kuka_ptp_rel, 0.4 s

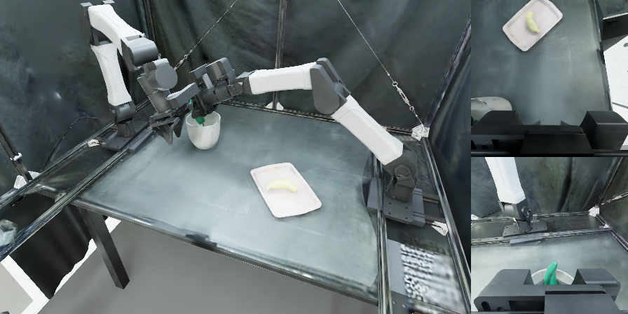R joints -3 146 130 -12 0 0, 83 210 118, 10 87 -47, 99 -12 0, 19. L joints -30 86 70 -51 -12 -17, -114 182 146, 2 -43 -90, -99 9 -7, 38. Camera -709 -248 599, 75 29 -60, 36 -93 0

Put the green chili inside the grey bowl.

R: PTP_REL {A1 0.06, A2 0.19, A3 -0.19, A4 0.10, A5 0.07, A6 0.06}
R: GRIP(34.6)
L: GRIP(40.1)
